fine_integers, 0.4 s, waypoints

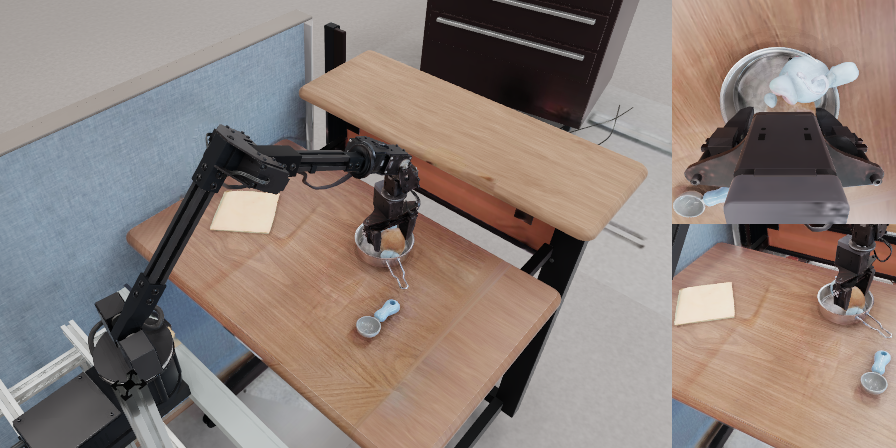R 426 -67 37, 0 1 -100, 95 -31 0, 51. Camera -138 -473 729, 53 49 -69, 68 -73 0
42566,-6686,3729,-25357,-18419,-78,5103

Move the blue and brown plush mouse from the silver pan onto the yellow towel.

42511,-6629,2573,-25462,-18448,28,5031
